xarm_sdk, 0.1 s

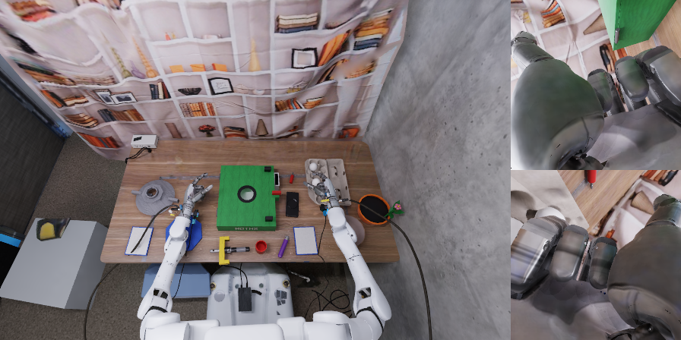R 656 -312 138, 49 75 -45, -70 64 30, 76, tips -60 -122 233, -57 -211 233, -19 -138 131, 1 -142 128, 18 -151 119. L 646 193 146, 37 -93 2, 83 32 -46, 94, tips -91 113 220, -95 225 217, -42 139 132, -21 145 131, -2 149 119. Camera 58 -13 1304, 49 -2 -87, -1 -100 1
right.set_servo_cartesian([655.9, -311.8, 137.7, 146.3, 57.6, -161.8])
right.set_gripper_position(684)
right.move_thumb(-59.7, -122.0, 233.2)
right.move_index(-57.2, -211.5, 232.7)
right.move_middle(-19.0, -137.5, 131.5)
right.move_ring(0.7, -142.0, 128.1)
right.move_little(17.8, -150.9, 119.1)
left.set_servo_cartesian([646.0, 192.6, 145.6, -87.8, 62.3, -156.6])
left.set_gripper_position(850)
left.move_thumb(-91.1, 112.8, 219.7)
left.move_index(-94.7, 225.2, 217.3)
left.move_middle(-41.8, 139.3, 131.8)
left.move_ring(-20.7, 144.7, 131.3)
left.move_little(-1.6, 149.0, 119.1)

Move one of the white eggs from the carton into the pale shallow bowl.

right.set_servo_cartesian([649.0, -359.6, 128.0, 160.3, 48.8, -153.1])
right.set_gripper_position(559)
right.move_thumb(-57.8, -126.6, 233.5)
right.move_index(-55.2, -205.4, 233.3)
